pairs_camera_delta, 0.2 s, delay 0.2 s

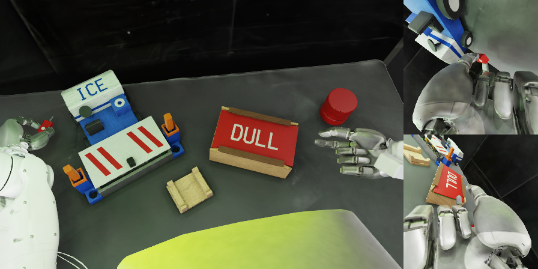R 269 8 722, -96 -22 16, -2 -51 -86, 26, tips -47 -76 198, -44 -110 198, -25 -78 96, -5 -80 91, 14 -87 81. L -402 -16 810, 19 -17 97, -96 -25 14, 18, tips -45 80 194, -44 108 194, -26 76 99, -5 79 94, 13 84 83. Camera 784, 0 -44 -90

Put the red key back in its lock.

R: position x=+0 y=+0 z=+0 grip=+1 thumb thumb_x=+0 thumb_y=+0 thumb_z=+0 index index_x=+0 index_y=+0 index_z=+0 ring ring_x=+0 ring_y=+0 ring_z=+0 | L: position x=+1 y=-28 z=-20 rotation rx=-3.0 ry=-4.4 rz=+17.0 grip=-18 ring ring_x=+0 ring_y=+0 ring_z=+0
